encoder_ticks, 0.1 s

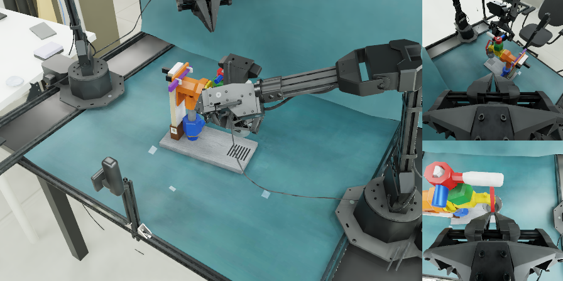R joints 25 13 8 -41 84 120, -25 -82 167, 69 9 -72, 10 -99 -3, 7. L joints 45 -2 8 -54 84 92, 137 98 291, -53 -61 -59, -76 65 1, 0. Camera -682 -439 796, 61 40 -69, 55 -84 0
2329,2197,2142,1581,3004,3415,7,2564,2026,2136,1434,3002,3097,0

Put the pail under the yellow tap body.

2324,2211,2116,1579,3008,3407,0,2564,2026,2136,1434,3002,3097,0
